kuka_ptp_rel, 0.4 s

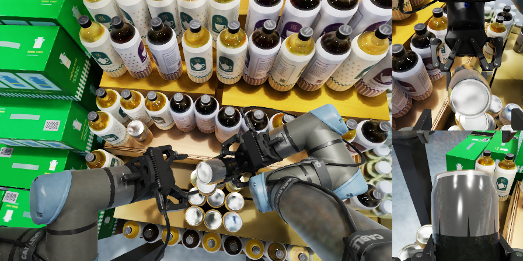R joints -66 -121 -125 -28 146 -94, 394 -32 300, -36 76 -54, 90 43 0, 64. L joints -83 -83 -152 -17 49 64, 362 36 384, 30 -64 -71, -90 -43 0, 87. Camera 288 -30 950, 31 12 -94, 14 -99 -8

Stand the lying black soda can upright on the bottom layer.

R: PTP_REL {A1 0.04, A2 -0.01, A3 0.00, A4 0.07, A5 0.01, A6 0.05}
R: GRIP(23.3)
L: PTP_REL {A1 -7.19, A2 -15.63, A3 2.17, A4 18.79, A5 2.63, A6 -8.56}
L: GRIP(87.6)
